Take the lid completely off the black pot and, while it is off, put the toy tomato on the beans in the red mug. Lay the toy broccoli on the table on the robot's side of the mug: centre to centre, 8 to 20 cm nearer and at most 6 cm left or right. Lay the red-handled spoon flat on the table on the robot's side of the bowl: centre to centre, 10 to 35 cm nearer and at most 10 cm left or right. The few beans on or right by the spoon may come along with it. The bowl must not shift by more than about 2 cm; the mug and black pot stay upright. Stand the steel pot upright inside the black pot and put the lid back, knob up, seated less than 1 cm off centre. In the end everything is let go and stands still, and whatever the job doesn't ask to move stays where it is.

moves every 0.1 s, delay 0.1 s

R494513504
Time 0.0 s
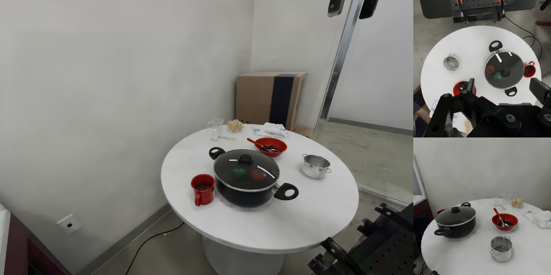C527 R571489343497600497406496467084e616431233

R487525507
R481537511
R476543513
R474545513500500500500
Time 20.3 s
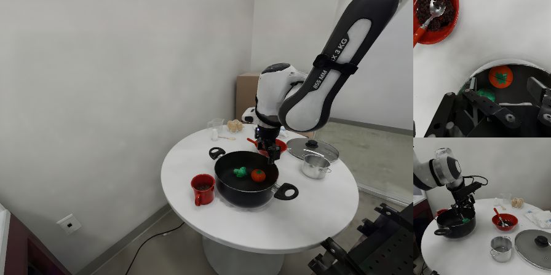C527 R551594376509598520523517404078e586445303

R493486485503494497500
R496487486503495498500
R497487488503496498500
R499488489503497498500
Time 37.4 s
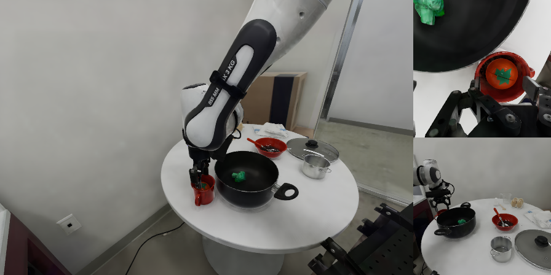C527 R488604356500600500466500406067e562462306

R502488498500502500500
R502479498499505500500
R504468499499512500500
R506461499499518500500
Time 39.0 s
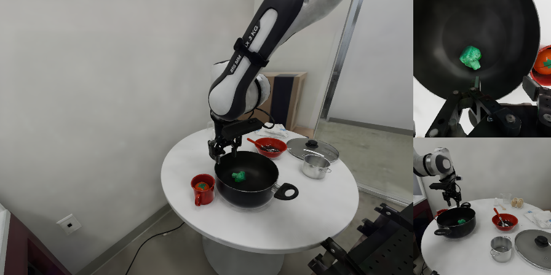C527 R512591371502600500412502452067e571451303

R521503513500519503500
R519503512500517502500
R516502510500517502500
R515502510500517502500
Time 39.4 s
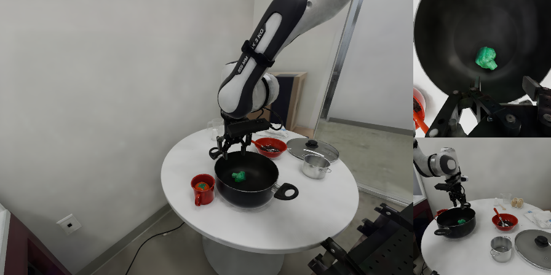C527 R522592377502600500404502474067e573451304

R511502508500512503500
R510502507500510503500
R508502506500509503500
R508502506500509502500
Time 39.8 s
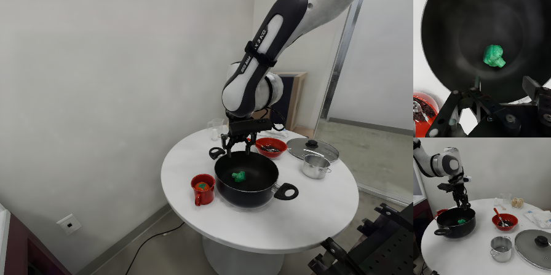C527 R526592379502600500401502486067e574451304

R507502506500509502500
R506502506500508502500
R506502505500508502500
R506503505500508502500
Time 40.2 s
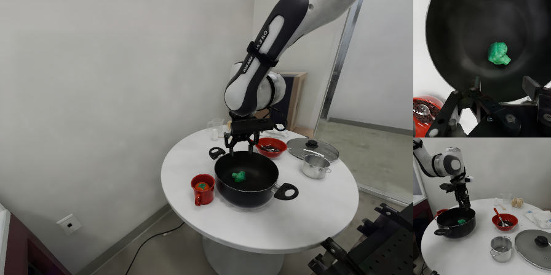C527 R529593381502600500400502493067e574451305

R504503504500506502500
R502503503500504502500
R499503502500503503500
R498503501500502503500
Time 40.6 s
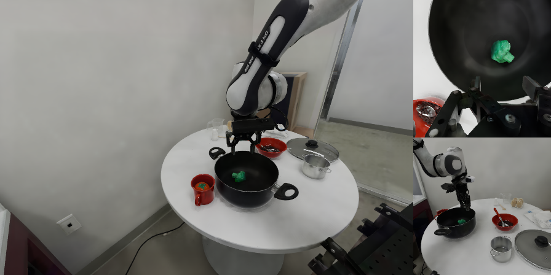C527 R531593382502600500400502498067e574451305

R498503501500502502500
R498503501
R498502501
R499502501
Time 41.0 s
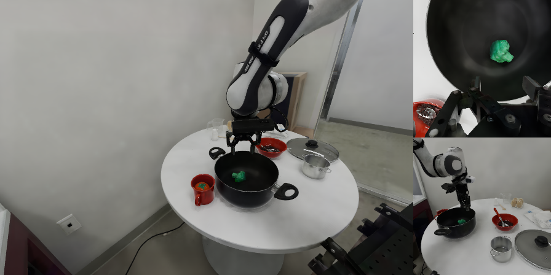C527 R531593382501600500400501500067e574451305

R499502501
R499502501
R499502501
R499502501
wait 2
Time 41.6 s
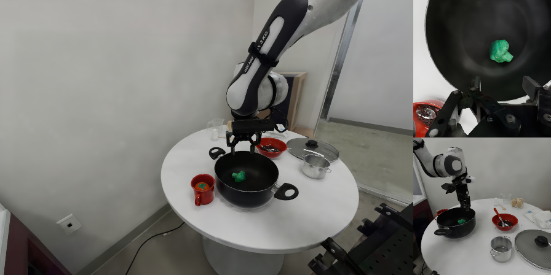C527 R530593382501600500400501500067e574451305

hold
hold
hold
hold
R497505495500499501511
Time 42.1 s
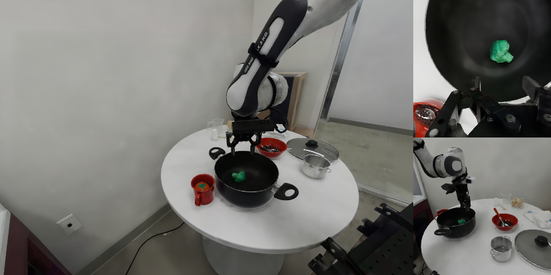C527 R530593382501600500400501499067e574451305

R495510489500497501511
R495512486500490500509
R497512485500483500500
R500510487500478499500
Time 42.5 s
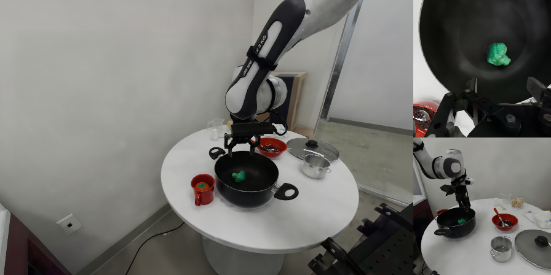C527 R528596380500600500400500494078e574452306

R502509489500476499500
R504509492501475499500
R504509493501474499500
R504510493501473499500
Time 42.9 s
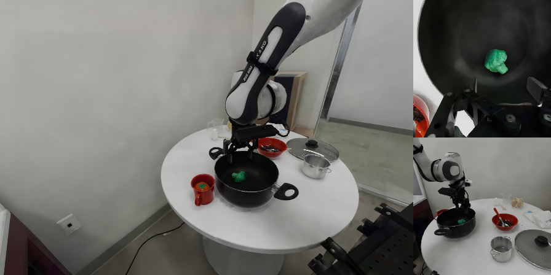C527 R527599377499600500404499471078e574453307

R504511493501473499500
R504511494501473499500
R504512495501473499500
R504512495501473499500
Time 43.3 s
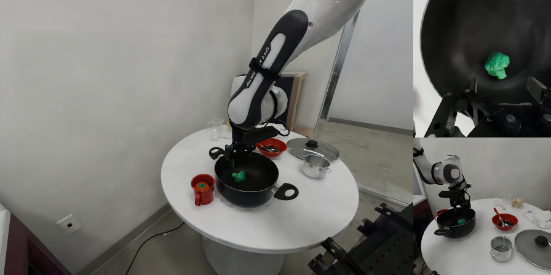C527 R527602376499600500415499447078e575455309

R503512496501473499500
R503512496501473499500
R503512497501472499500
R502520497501479499500
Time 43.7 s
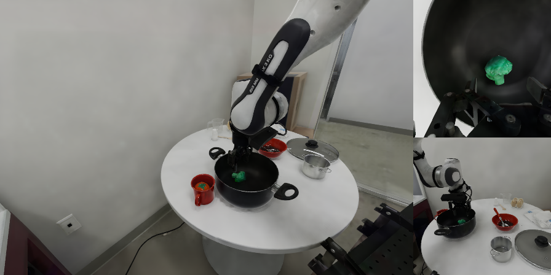C527 R527605375499600499429499429078e576456311

R502525498501487499500
R501527498501494499500
R500526499501496499500
R500522502
